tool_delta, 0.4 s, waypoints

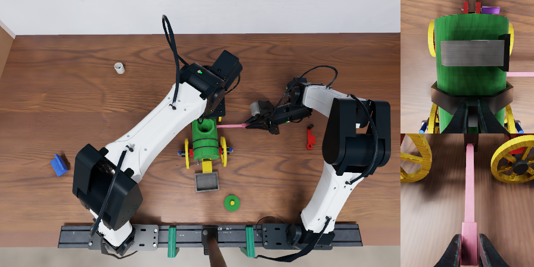R 165 748 299, -82 56 -7, -5 4 100, 11. L 8 618 290, -1 96 27, 100 0 6, 7. Camera 794, 0 94 34, 100 0 0

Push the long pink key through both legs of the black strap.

R503502499498500498489 L500500500500500500493
